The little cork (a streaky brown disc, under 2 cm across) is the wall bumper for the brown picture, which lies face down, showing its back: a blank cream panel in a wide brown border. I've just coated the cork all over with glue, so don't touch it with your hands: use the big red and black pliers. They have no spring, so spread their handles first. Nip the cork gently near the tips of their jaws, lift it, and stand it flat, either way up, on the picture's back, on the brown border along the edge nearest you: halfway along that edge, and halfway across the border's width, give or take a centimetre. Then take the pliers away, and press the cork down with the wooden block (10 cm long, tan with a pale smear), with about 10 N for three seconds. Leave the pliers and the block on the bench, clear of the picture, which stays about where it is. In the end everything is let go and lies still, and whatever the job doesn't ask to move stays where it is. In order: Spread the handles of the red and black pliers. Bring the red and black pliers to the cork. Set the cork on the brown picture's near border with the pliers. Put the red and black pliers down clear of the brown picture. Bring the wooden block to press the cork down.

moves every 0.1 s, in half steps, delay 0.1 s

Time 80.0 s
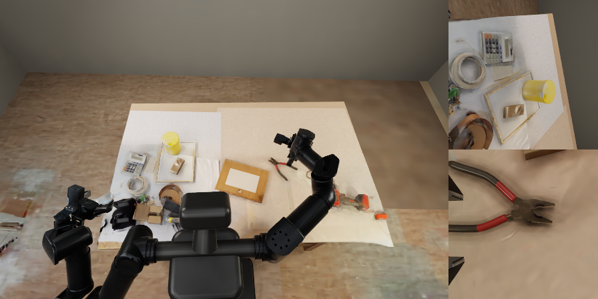C559 R603815415500600499549501587059e600723340 L381760346528559575594500465107e393767246

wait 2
L501502503e501502503
L503506514501500496500e501506510
L507514529504498491500e498514521
L509520544506498484500e502520530
L517528557506498480500e501524542
L524534572505498479500e499528552
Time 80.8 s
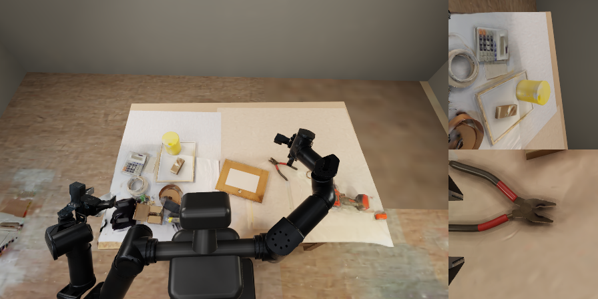C559 R603815415500600499549501587059e600722340 L383764352531555577594493467107e393770250

L536538582501500477500e498530564
L548542593500502476500e499530574
L561544599500504476500e502528579
L576548602496506478500e504524584
L589548604492506480500e503520592
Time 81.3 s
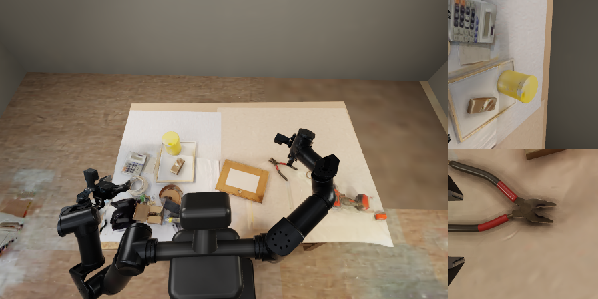C559 R603815415500600499549501587059e600722340 L393776375541548578591474468107e393777267

L602548600487508484500e506514595
L611548594485510490500e506506598
L617548584483512496500e507500597
L619550573480514501500e507494597
L614548560480516508500e508486595
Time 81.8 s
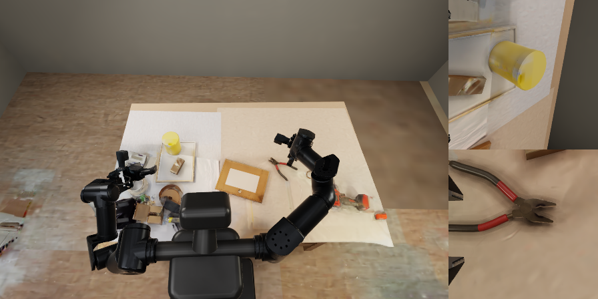C559 R603815415500600499549501587059e600722340 L423791400551556566586461467107e395778293

L605548549481514514500e509480590
L592548538482514519500e508476585
L574548526480512525500e509470580
L557544519483510529500e507466575
L538540516486510532500e507466568
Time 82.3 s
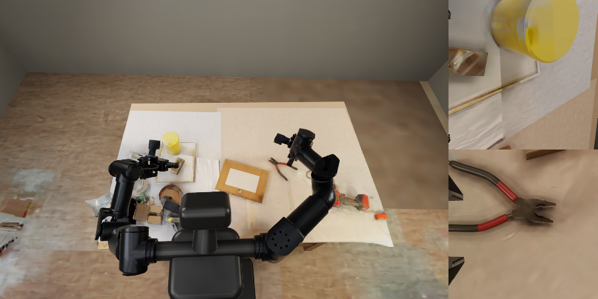C559 R603815415500600499549501587059e600722340 L444805409543575550589472465107e397773313

L522538510488510533500e506466559
L509532508489506531500e504466551
L496526507493504529500e504468544
L488520507494504527500e504472534
L488514504494504523500e503476528
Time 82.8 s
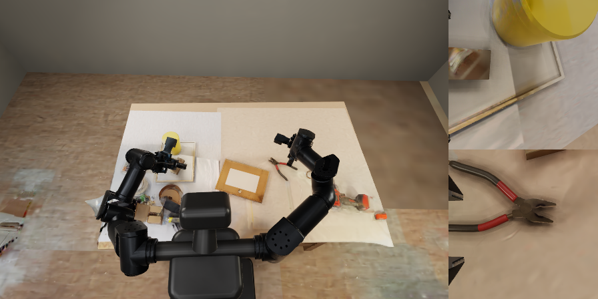C559 R603815415500600499549501587059e600722340 L446813410525588541592491462107e398766325

L489508505497502515500e501482520
L491504503499500509500e501490510
L493502503e499496504
hold
hold
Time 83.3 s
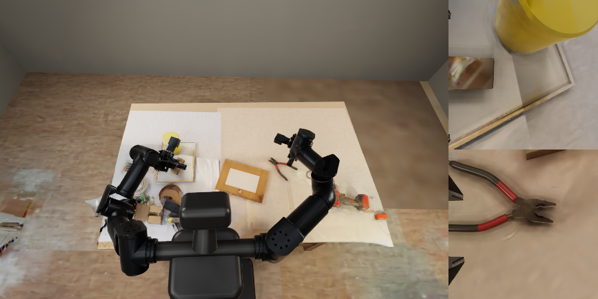C559 R603815415500600499549501587059e600722340 L444814411517591539592500461107e399762329

hold
hold
L497504498500500500480
L494510498500500500480
L495514497500500500466
L496516495500500500478e477482499
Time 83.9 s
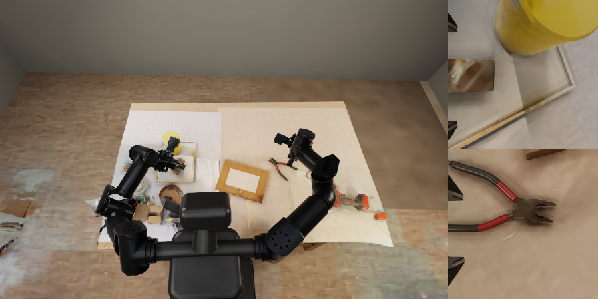C559 R603815415500600499549501587059e600722340 L443815411517590539592500461085e398762328

L502522501500500500483e478478504
L496526509499500504493
L503526509499500502491
L506524509500500500494
L506514506500500500460
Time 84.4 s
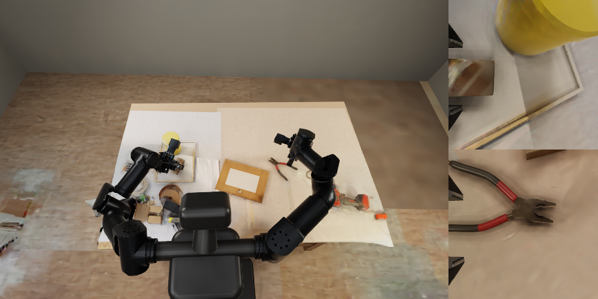C559 R603815415500600499549501587059e600722340 L443822412516591539592500462059e396760329

L503504502500502500460e497490505
L502498501500502500460e493490503
L498502499500500500460
L500500500500500500460
L500500500500500500460
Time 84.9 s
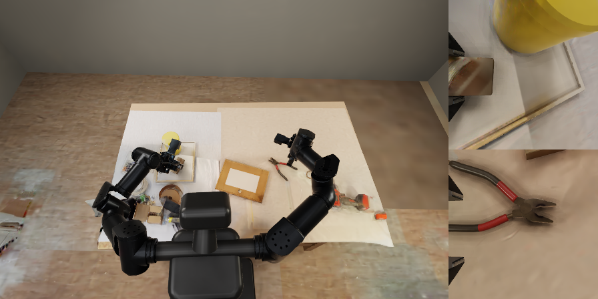C559 R603815415500600499549501587059e600722340 L444822413516591539592500461043e396759330

L502488501
L502478501
L502470501
L502470501
L501470503e487476508
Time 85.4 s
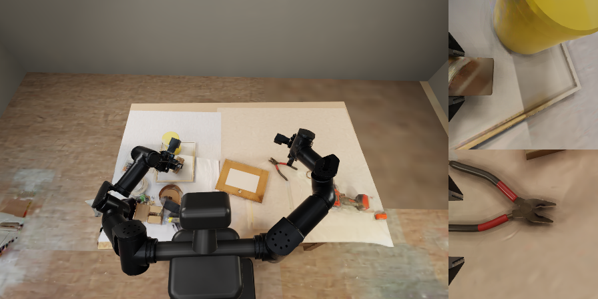C559 R603815415500600499549501587059e600722340 L444818412516591538592500461043e395757330

L499470504e483470510
L494470506
L498470503
L501472503
L501470503
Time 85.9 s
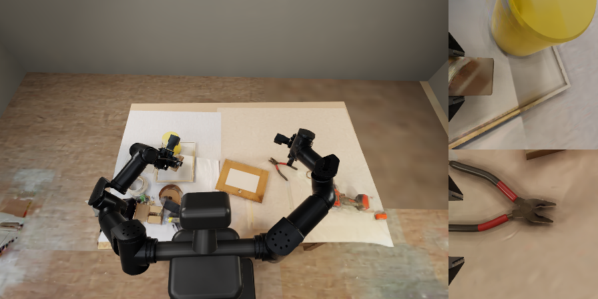C559 R603815415500600499549501587059e600722340 L444812412516591538592500461043e393754332

L501480503e489480505
L501492503e491484503
hold
hold
hold
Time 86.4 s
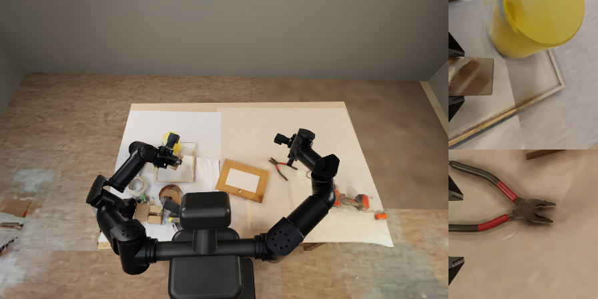C559 R603815415500600499549501587059e600722340 L444809413516591539592500461043e393751333

hold
L524502497498504499490e510502507
L588512487498514496490e536508522
L668524469496528495490e570516540
L730528441496540495490e602518552
L759520412498548496490e623512554
L759512387500552500490e635502547
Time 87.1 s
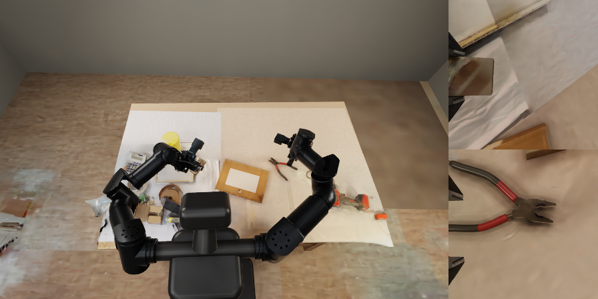C559 R603815415500600499549501587059e600722340 L488813401529591531579495439043e411754341

L734506375503552502490e636494538
L691504378505546503490e621488524
L635502396506536506490e596486514
L577502436504522505490e560490507
L527502477503508502490e523496501
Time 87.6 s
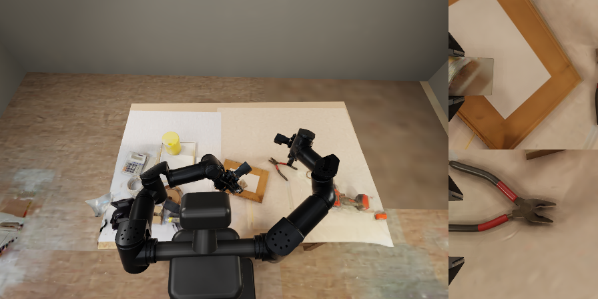C559 R603815415500600499549501587059e600722340 L532814374537591521552499415043e437753348

hold
hold
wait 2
L500504500
L500506500
L498508499
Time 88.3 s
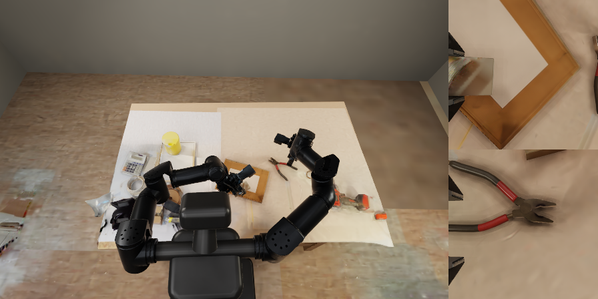C559 R603815415500600499549501587059e600722340 L532814374536591522552500415043e439752348

L497508498
L498508496
L499508497e497490505
L501508496e496486507
L497506501
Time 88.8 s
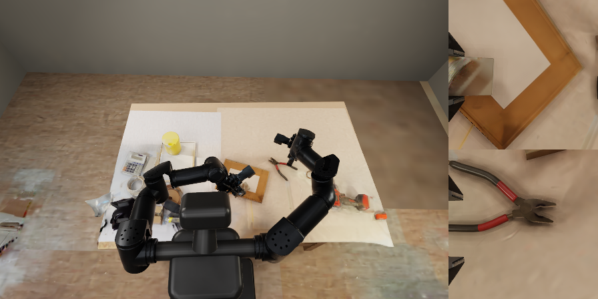C559 R603815415500600499549501587059e600722340 L532816374536590522552500415043e438752348

L500504500
L500506500
L500506500
L499504497
L499504497
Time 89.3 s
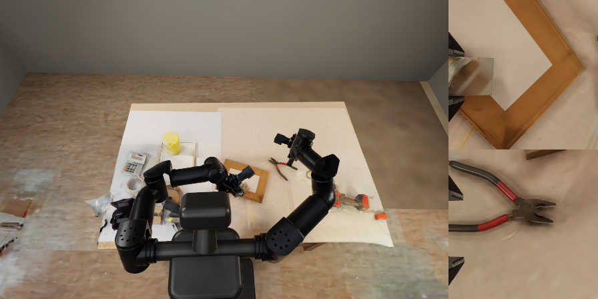C559 R603815415500600499549501587059e600722340 L531817374536591523552500415043e438751349

L498506496
L498508496
L498508496e497492505
L499504497e497490505
L495504497
L498504496
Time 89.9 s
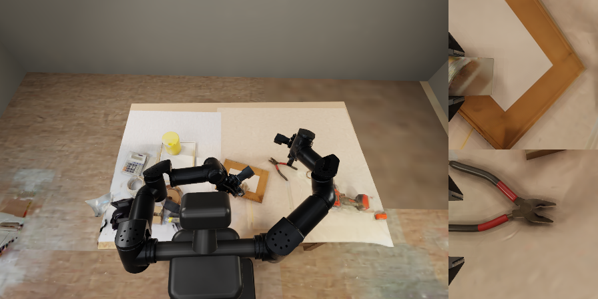C559 R603815415500600499549501587059e600722340 L531818374537590523552500415043e438750349

L498504496
L498504496
L498504496
L499504497
L499504497
L498504499
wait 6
L497504498
L497506498
L497504498
L498504496
L497504498
L497504498
L497504498
L498504499
L498504499
L498504499
L498504499
L498504499
L498504499
L498504499
L498504499
L498504499
L498504499
L498504499
L498504499
L498504499
L498504499
L498504499
L498504499
L498504499
L498504499
L498504499
L498504499
L498504499
L498504499
L498504499
L498504499
L498504499
L498504499
L498504499
L498504499
L498504499
L498504499
L498504499
L498504499
L498504499
L498504499
L498504499
L498504499
L498504499
L498504499
L498504499
L500500500
L502494501
L502486501
L503476502
L506468506
L507462507
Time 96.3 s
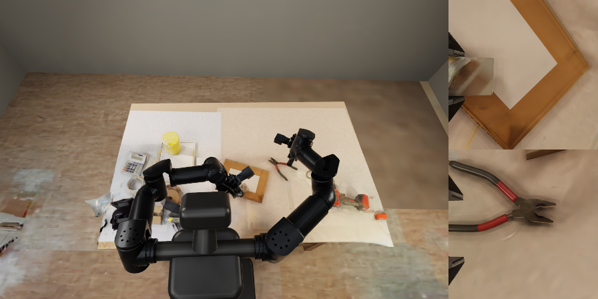C559 R603815415500600499549501587059e600722340 L530816373535591521552500415042e438749350

L508474506
L507484507
L506490506e499488504
L506490506
L504490508
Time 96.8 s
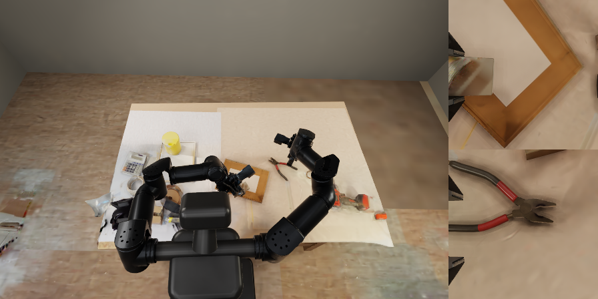C559 R603815415500600499549501587059e600722340 L531814373535591522552500415042e438747350

L506490506
L504494505
L503496502
hold
hold
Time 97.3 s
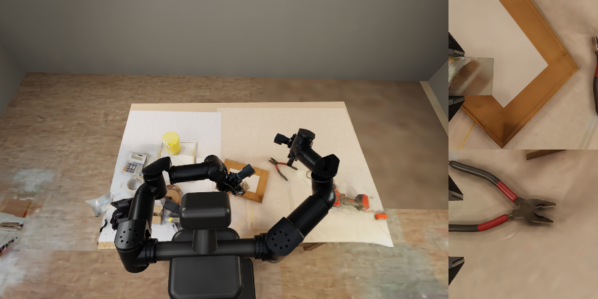C559 R603815415500600499549501587059e600722340 L531813374536591522552500415042e437747351

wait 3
L497504486500504500490e494498501
L490514447503514499490e478498500
L475528404503526502490e461500500
L462536371501530503490e455500499
L457532370497528501490e456498497
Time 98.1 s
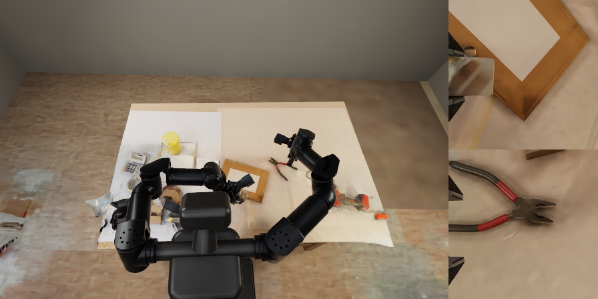C559 R603815415500600499549501587059e600722340 L528817357540590518539501408042e432747351

L462524407496520502490e468498498
L480510462499508502490e487500498
L495502497
hold
hold
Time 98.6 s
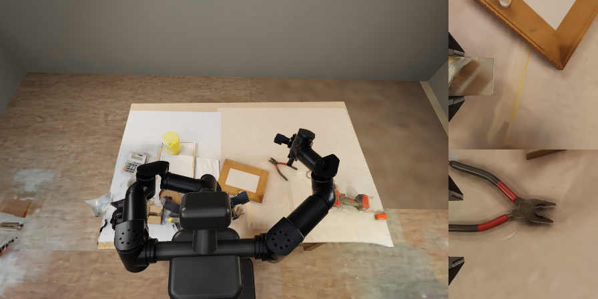C559 R603815415500600499549501587059e600722340 L524820345540591513531500405042e427747350

hold
L499510502
L499520502
L499526497
L498526496
L501520496
L499516497
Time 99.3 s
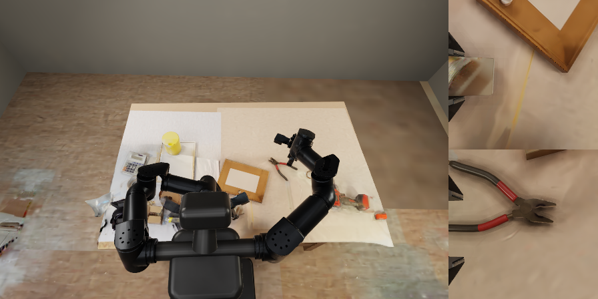C559 R603815415500600499549501587059e600722340 L523824345540591514531501405042e427748350

L499508497498500499517
L499504497498500499517e499512494
L499502497499500502514
L501500496
hold
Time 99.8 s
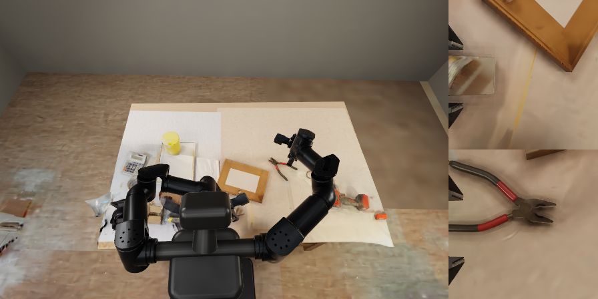C559 R603815415500600499549501587059e600722340 L524825345540591513531500405058e427750349

hold
hold
L495490497
L491480496
L488474499501500498506
L487472501501500498506
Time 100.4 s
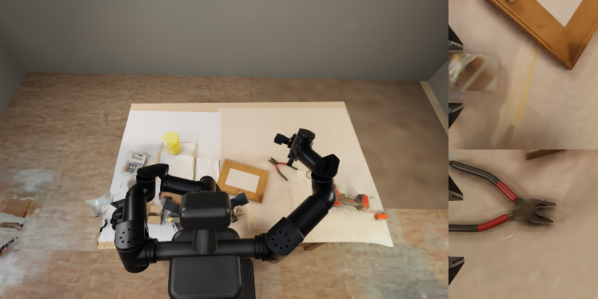C559 R603815415500600499549501587059e600722340 L522822344540591513531500405060e426749349

L493472500500500500512
L498470503502500501509
L499468504503500499515
L501468503501500498511
L501470503500500500516
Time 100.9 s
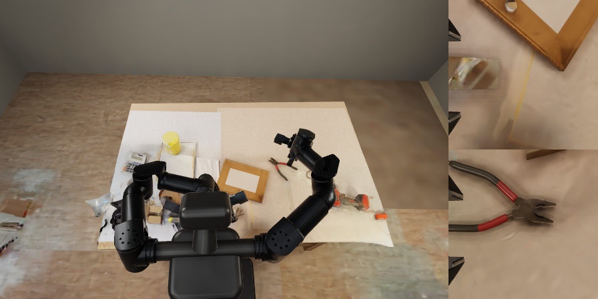C559 R603815415500600499549501587059e600722340 L521816344540591513531499405077e424746350

L499470504502500501511
L501480503503500499506
L502492501e499504497
hold
hold
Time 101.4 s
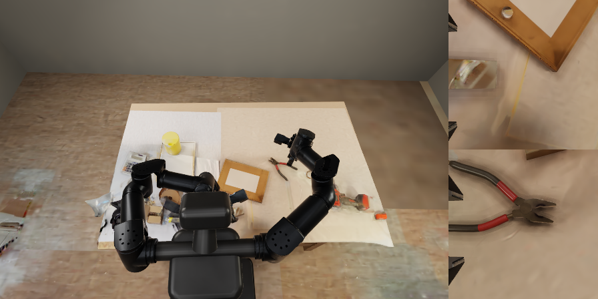C559 R603815415500600499549501587059e600722340 L521811344540591513531500405090e424744351

hold
hold
hold
hold
hold
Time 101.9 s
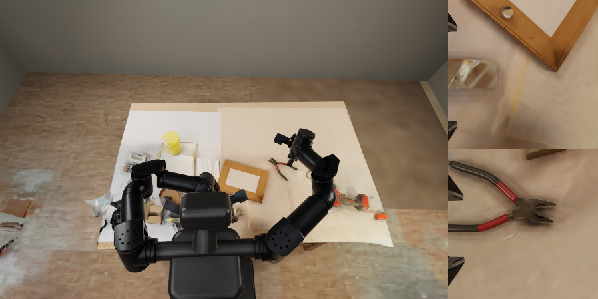C559 R603815415500600499549501587060e600722340 L521811344540591513531500405090e424745351

hold
hold
hold
hold
hold
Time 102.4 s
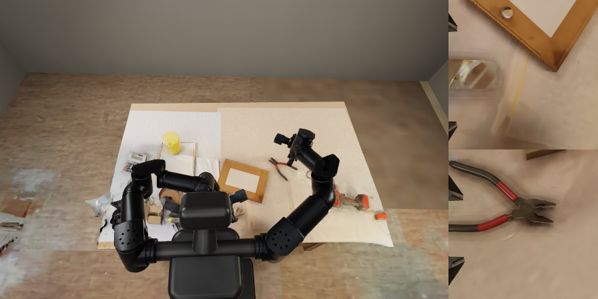C559 R603815415500600499549501587060e600722340 L521811344540591513531500405090e424745351

hold
hold
hold
hold
hold
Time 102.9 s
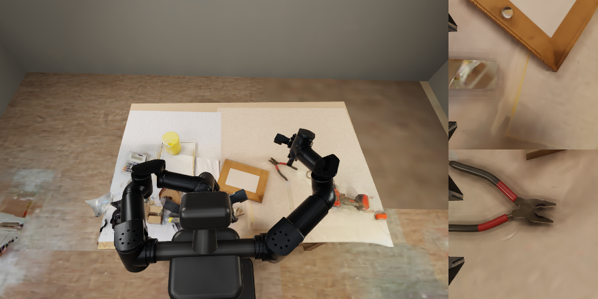C559 R603815415500600499549501587060e600722340 L521811344540591513531500405090e424745351

done
